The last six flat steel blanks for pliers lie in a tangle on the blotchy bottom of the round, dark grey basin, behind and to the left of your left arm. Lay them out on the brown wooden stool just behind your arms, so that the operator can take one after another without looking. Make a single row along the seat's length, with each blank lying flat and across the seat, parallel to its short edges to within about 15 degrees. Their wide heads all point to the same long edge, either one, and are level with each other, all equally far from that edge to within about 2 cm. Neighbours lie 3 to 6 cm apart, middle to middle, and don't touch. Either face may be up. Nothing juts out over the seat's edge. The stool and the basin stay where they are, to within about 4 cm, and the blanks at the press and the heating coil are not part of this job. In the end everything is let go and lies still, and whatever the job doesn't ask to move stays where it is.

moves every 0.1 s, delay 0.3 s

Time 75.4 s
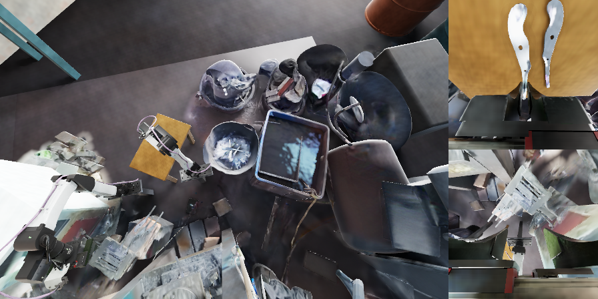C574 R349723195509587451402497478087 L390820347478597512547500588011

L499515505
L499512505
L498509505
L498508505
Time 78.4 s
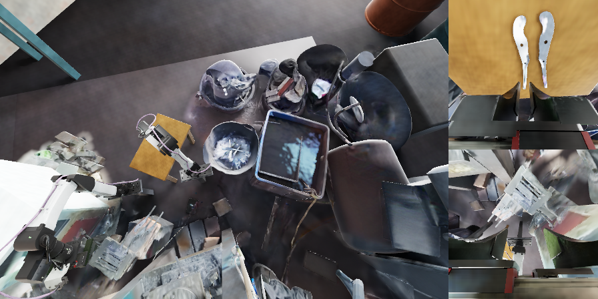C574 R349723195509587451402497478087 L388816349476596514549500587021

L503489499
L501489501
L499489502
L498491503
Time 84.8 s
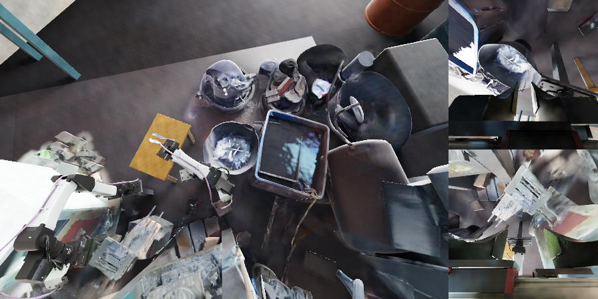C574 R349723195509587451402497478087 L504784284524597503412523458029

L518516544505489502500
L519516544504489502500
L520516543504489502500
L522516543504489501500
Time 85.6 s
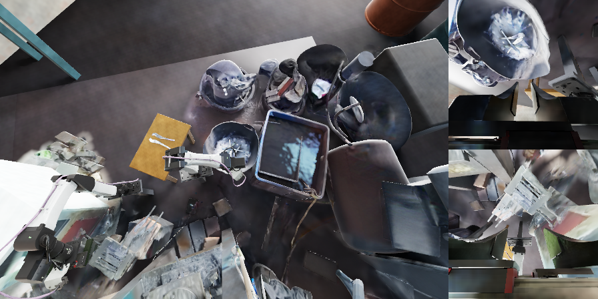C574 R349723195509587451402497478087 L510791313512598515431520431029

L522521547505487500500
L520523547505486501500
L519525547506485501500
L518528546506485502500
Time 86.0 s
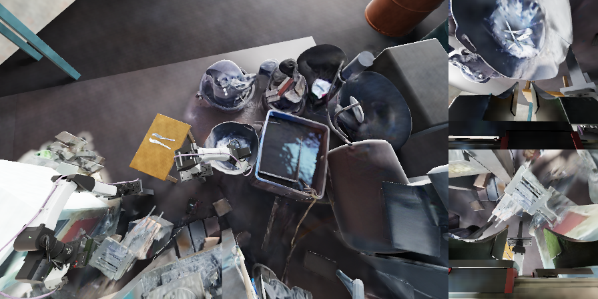C574 R349723195509587451402497478087 L516796325508598517443519420029

L514533543506483502500
L511536540505482502500
L509539538505481502500
L508542533505479503500
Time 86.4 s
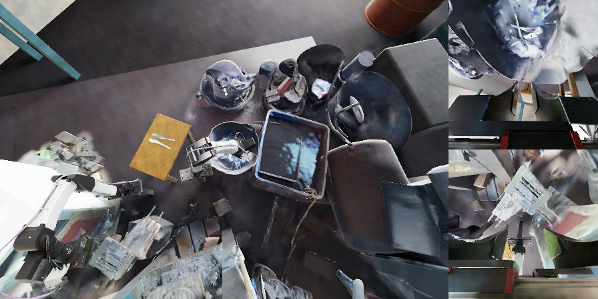C574 R349723195509587451402497478087 L521803337503598519456518412029

L505546529505477504500
L502537521504481504500
L497525514506466497500
L495513510507450491500
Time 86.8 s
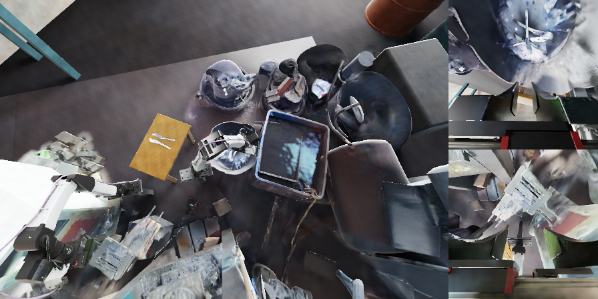C574 R349723195509587451402497478087 L525816347496598520475518405029

L496509509509436486500
L495510508509429485500
L494511505508426485500
L495511505508424484500
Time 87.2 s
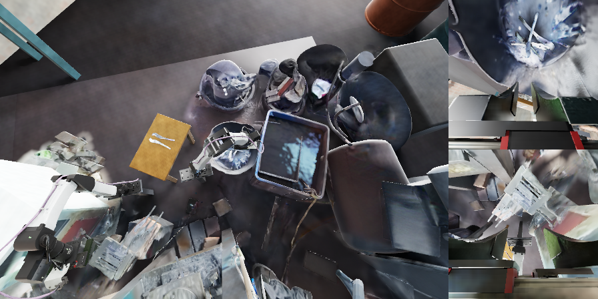C574 R349723195509587451402497478087 L525819350495598521506521402029

L496509505508424484500
L496508505508423483500
L496507504509423483500
L496505504509423482500
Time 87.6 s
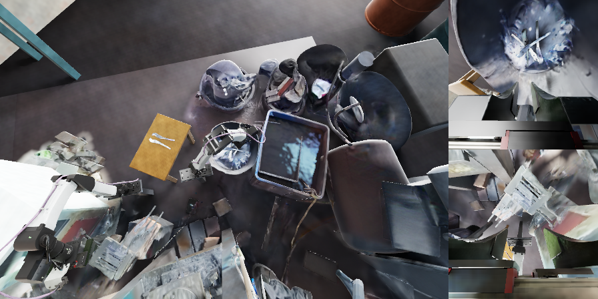C574 R349723195509587451402497478087 L522819352495597522571519432029

L499503506510423481500
L500503508510422481500
L500516511509436488500
L500528513507451494500
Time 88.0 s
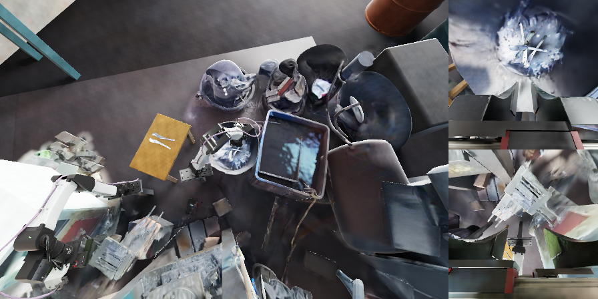C574 R349723195509587451402497478087 L519821350493597523600508499029

L499542513504463499500
L494555511502470504500
L493551510502478505500
L496548512503480504500
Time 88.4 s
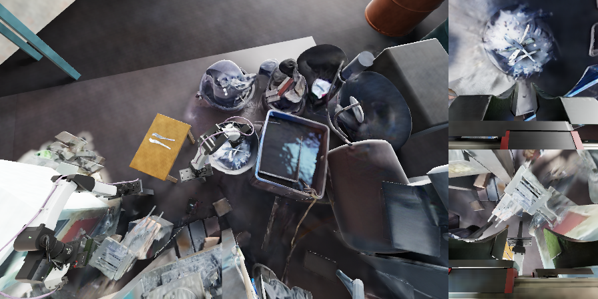C574 R349723195509587451402497478087 L520824349491597524581494558029

L498547514504480504500
L498545513503483504500
L494549509502483505500
L492548507501483505500
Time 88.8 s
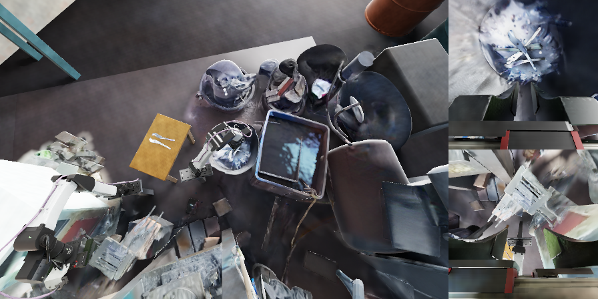C574 R349723195509587451402497478087 L520836349484597519569497572029

L492547507501484505500
L489536505501488505500
L488532503501491504500
L487530502501493504500
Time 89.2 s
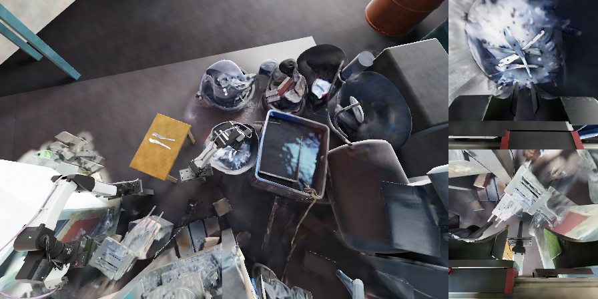C574 R349723195509587451402497478087 L523847351480597516557498582029

L487532502500494504500
L485531500500494505500
L485528499500495505500
L485526499500496504500
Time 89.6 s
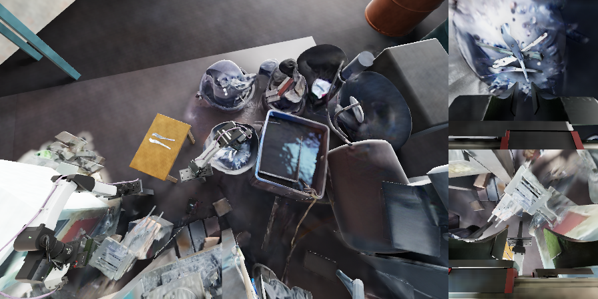C574 R349723195509587451402497478087 L524853352478596515550498587029

L485526499499496504500
L485526499499496504500
L485526498499496505500
L484523497499497504500
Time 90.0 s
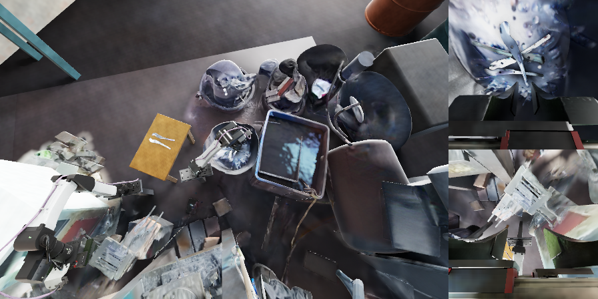C574 R349723195509587451402497478087 L524857352477596515546498589029

L484520496499498504500
L483518496499499504500
L483518495498499505500
L482518495498499505500
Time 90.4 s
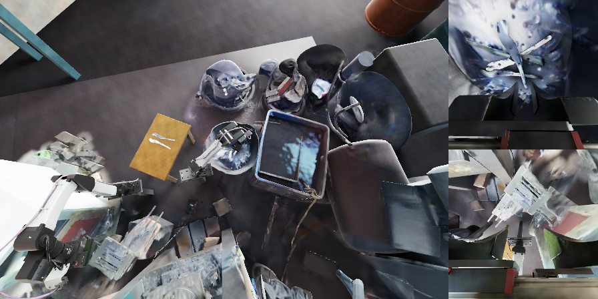C574 R349723195509587451402497478087 L524860353477596514544497590029

L482518495498499505500
L483515495499499505500
L489508498500500503500
L494503500
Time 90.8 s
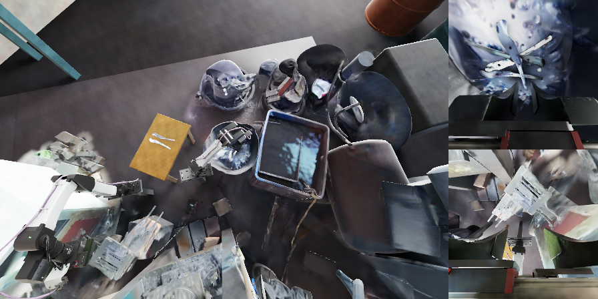C574 R349723195509587451402497478087 L523862352475596513544499590029

L495501500
L495501499
L496500499
L497500499
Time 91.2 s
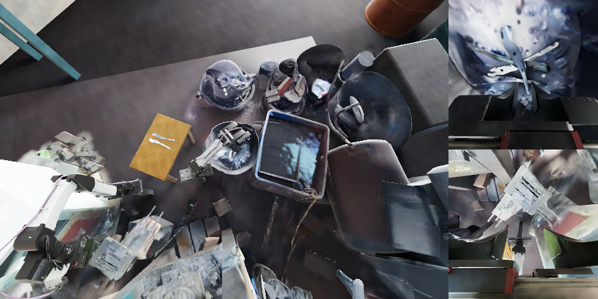C574 R349723195509587451402497478087 L521864352474596513543499590029

hold
hold
hold
hold
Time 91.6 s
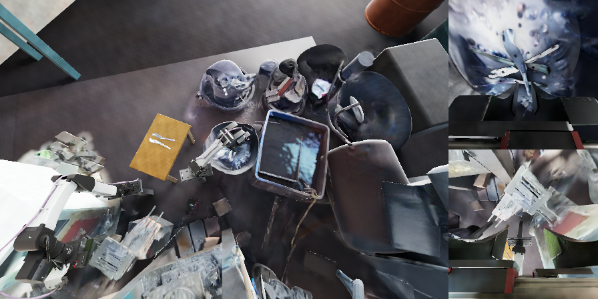C574 R349723195509587451402497478087 L520864351473595513543500590029

hold
L501504502
L500508503500499500500
L500509503
L501507504
L505503506
L507500507
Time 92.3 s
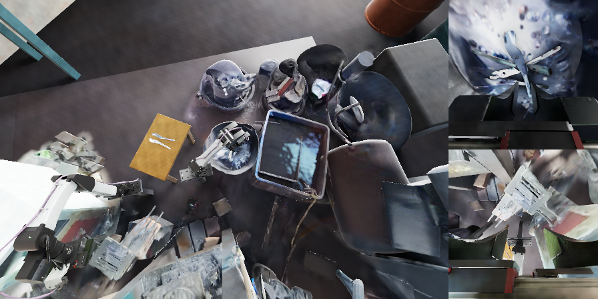C574 R349723195509587451402497478087 L518866351472595512543501590029

L507500506
L506500505
L506500505
L505503504
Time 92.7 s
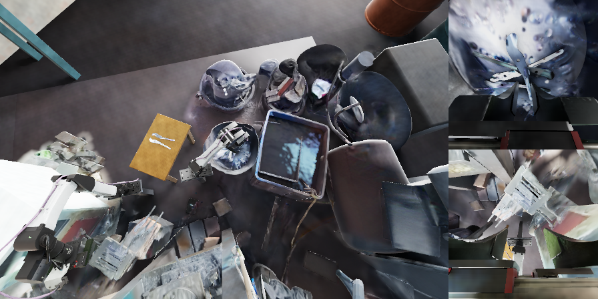C574 R349723195509587451402497478087 L518866351472595512543501590029

L502505502
L500507500
L499508499
L501507501
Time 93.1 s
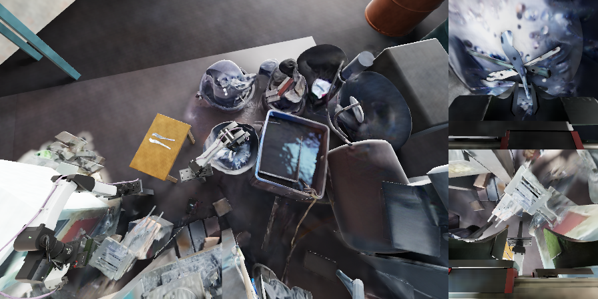C574 R349723195509587451402497478087 L520866352473595513543500590029

L501507501
L502505501
L502504500
L502504500
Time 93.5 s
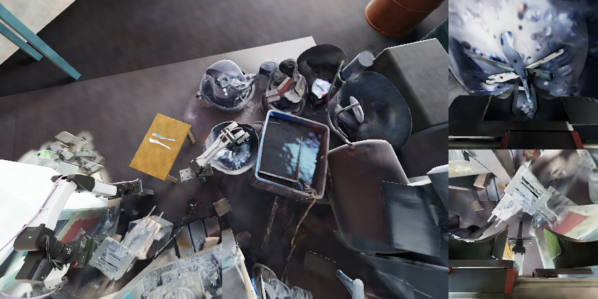C574 R349723195509587451402497478087 L519869352472595513543500590029

L502504500
L501504500
L501504500
L501503500
L501503500
L501503500
L502503500
L501503500
L501503500
L501503500
L501504501
L501505501
L501505501
L501505501
L501505501
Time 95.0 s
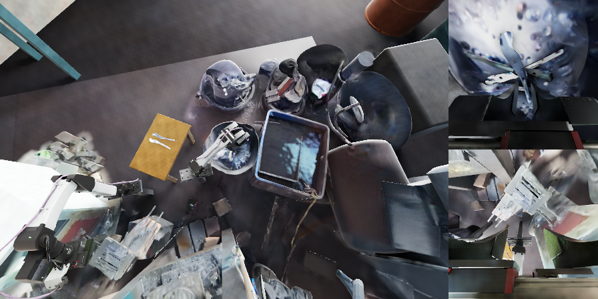C574 R349723195509587451402497478087 L519869352472595513543501590029

L501505501
L501505501
L501505501
L500505501
L501505501
L501505501
L501505501
L500505501
L501505501
L501505501
L501507501
L501508501
L501508501
L500508500
L499508500
L499508500
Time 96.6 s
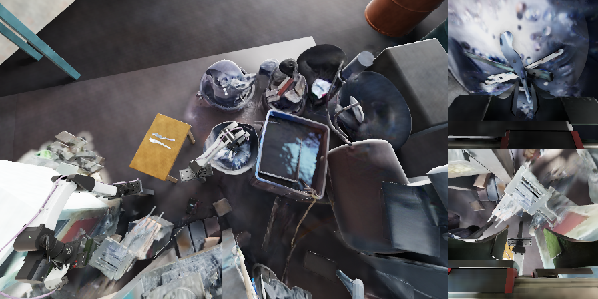C574 R349723195509587451402497478087 L519869352471595512543501590029

L499508500
L499508500
L499508499
L499508500
L499508500
L499508499
L499508500
L499508499
L499508499
L499508499
L499508500
L499506500500499499489
L499505499500499499489
L500504500500499499493
L498503496
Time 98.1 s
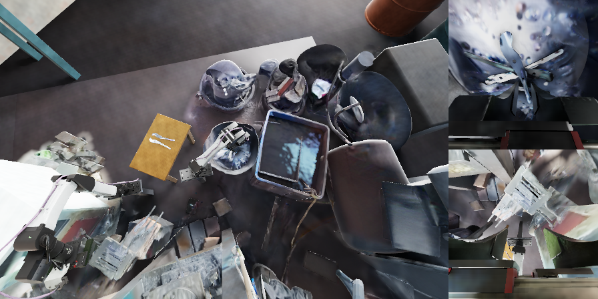C574 R349723195509587451402497478087 L519869352472595512543501590028

L498503496
L498503496
L498503496
L498503497
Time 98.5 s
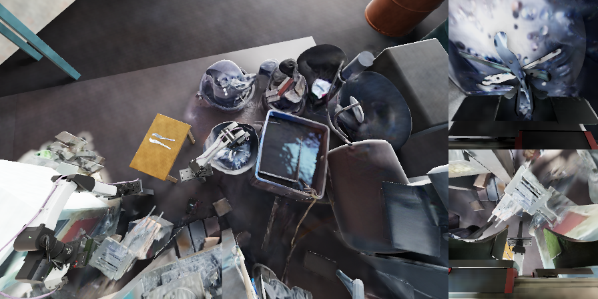C574 R349723195509587451402497478087 L520869353472595514543500590019

L498503496
L498503496
L498503496
L498503496
L498503497
L498503496
L498503496
L498503496
L498503496
L498502496
L498502497
L498502496499500499482
L498502496499500499482
L497502495498500500489
L495502492497500501490
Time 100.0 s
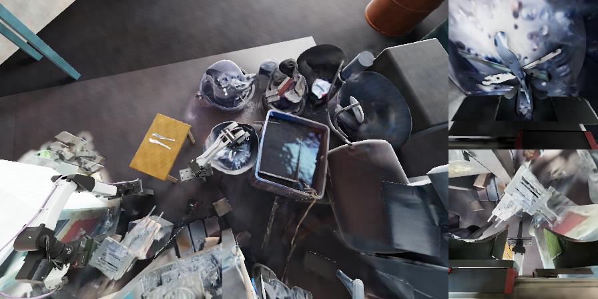C574 R349723195509587451402497478087 L520869353473595514543499590015

L495502492497500501490
L495502492497500501490
L495501492
L495501493
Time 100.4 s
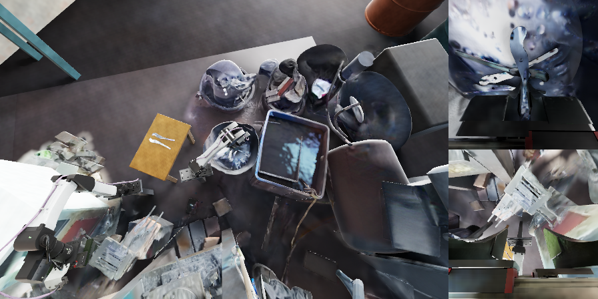C574 R349723195509587451402497478087 L521870354474595515542498590011

L495500493
L495498492
L495491492
L494484492
L493468492
L493453492497500501490
L498436497498509500490
L505423504500516498490
L506418506501523498490
L500420503500527499490
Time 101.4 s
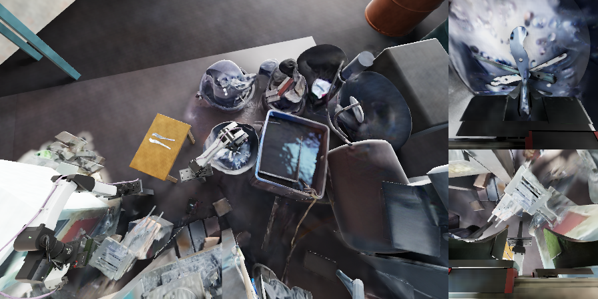C574 R349723195509587451402497478087 L516866350471595512543501590011

L494424499499529502490
L489427497499529503490
L489426497500530503490
L488426497500530503490
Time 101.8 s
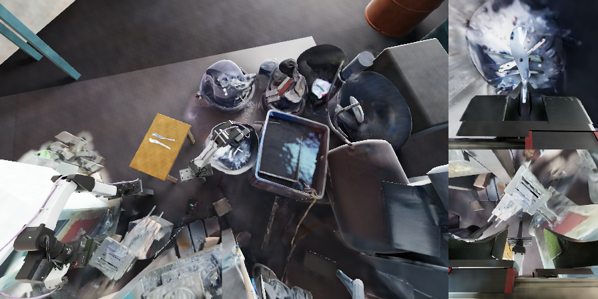C574 R349723195509587451402497478087 L519844352479596519562498579011

L489425498500530504490
L489426497500530504490
L489444497500522504490
L492460499501514503490
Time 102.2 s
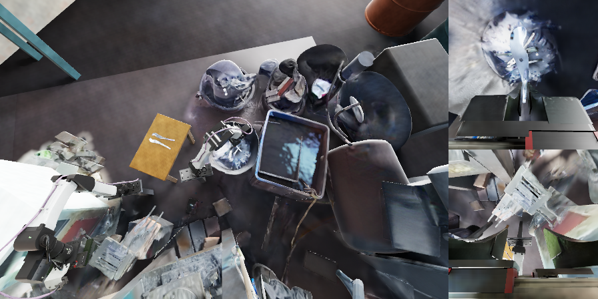C574 R349723195509587451402497478087 L519828353485596523579498562011

L496473502502508501490
L497477503502505500490
L500477504503503499490
L500477505503502499490
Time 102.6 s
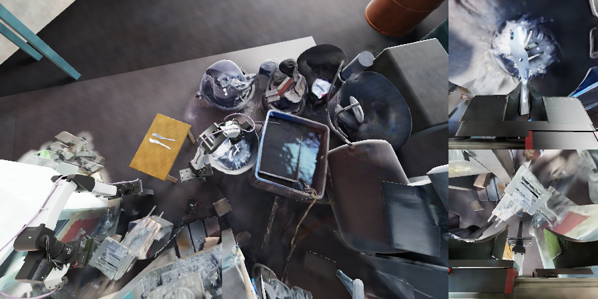C574 R349723195509587451402497478087 L517817352487596524589501545011

L502479505503501498490
L503483506503501498490
L502490505
L500497502
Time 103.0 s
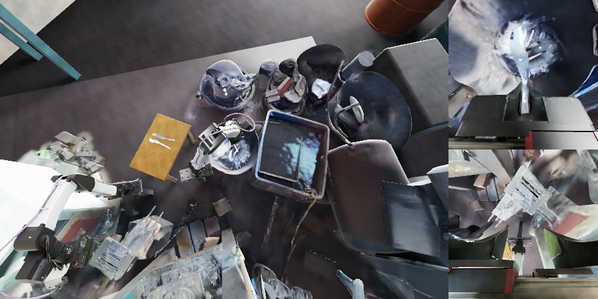C574 R349723195509587451402497478087 L516815352486596523590503542011

hold
hold
hold
hold
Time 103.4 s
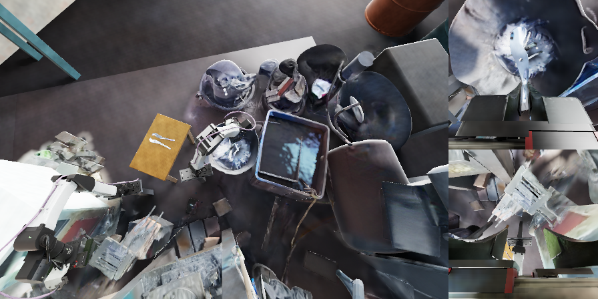C574 R349723195509587451402497478087 L516811353488596525591500542011

L501501500498521505490
L501501501495542511490
L501501501493559515490
L499506500491568519490
L495513493489573523490
L493515491488576525490
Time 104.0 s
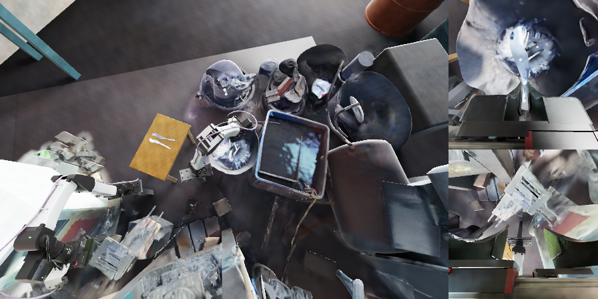C574 R349723195509587451402497478087 L517809355490596527597504523011

L492498488491564519490
L492482486495551512490
L491473478497541506490
L491467471498536502490
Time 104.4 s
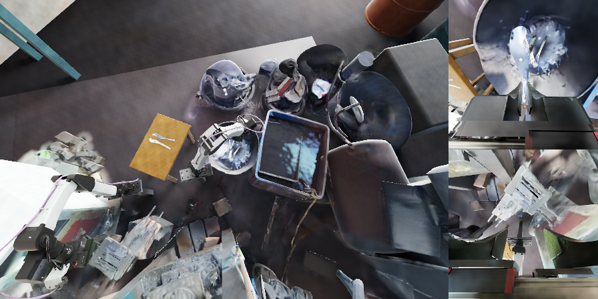C574 R349723195509587451402497478087 L520809356492596526588520457011

L489471463498533501490
L489479459497532501490
L487486455496531501490
L488489454495531501490
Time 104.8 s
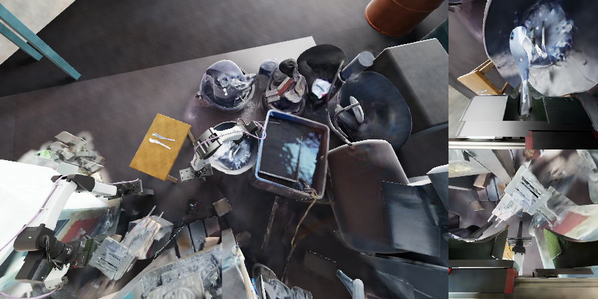C574 R349723195509587451402497478087 L519799352498596529562524425011

L490490453494530500490
L491491453494530500490
L490494452494530500490
L488495451494530501490
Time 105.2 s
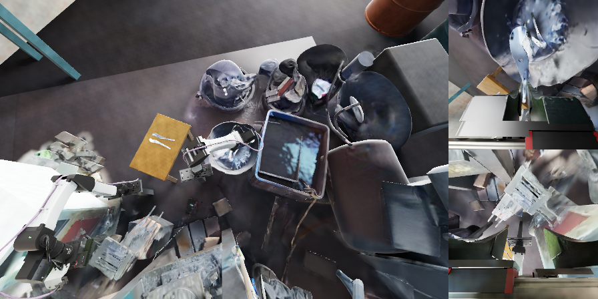C574 R349723195509587451402497478087 L516790338508595529533525409011

L487497450494529501490
L487497450494529501490
L487499450494528502490
L486500450494528502491
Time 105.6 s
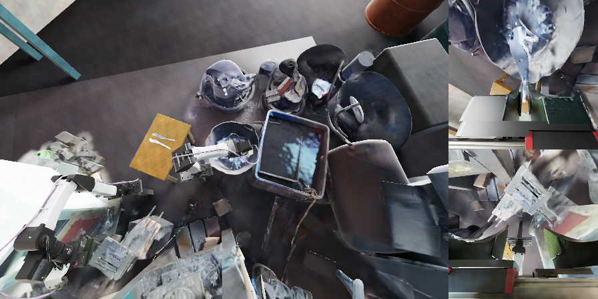C574 R349723195509587451402497478087 L515785326516595526508525403011

L485502451494528503490
L484503451493528503490
L483503451494527504490
L483504450494526504490
